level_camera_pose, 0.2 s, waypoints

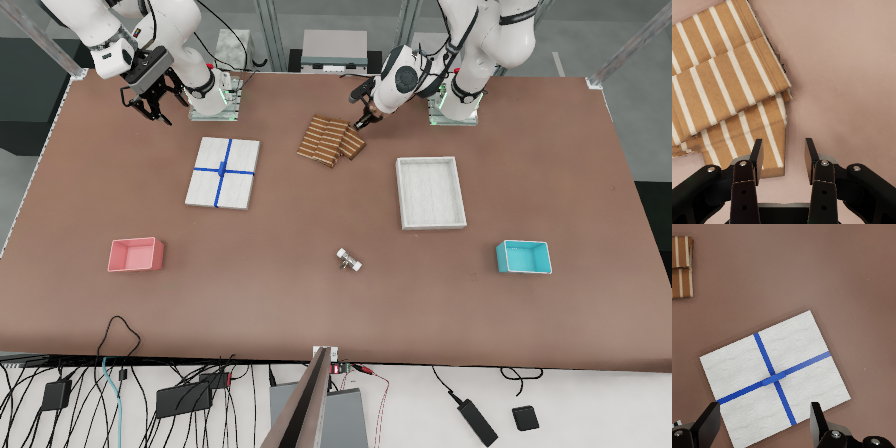R -451 673 552, 22 97 -13, -48 -1 -87, 70. L 100 944 720, -26 92 27, 74 1 67, 40. Camera 1034, 0 95 31, 100 0 0
R387668388522597487452499413070 L525736430474592527574501567040

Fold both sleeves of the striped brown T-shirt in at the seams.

R387668388522597487451500413070 L525745429470590533574500568040
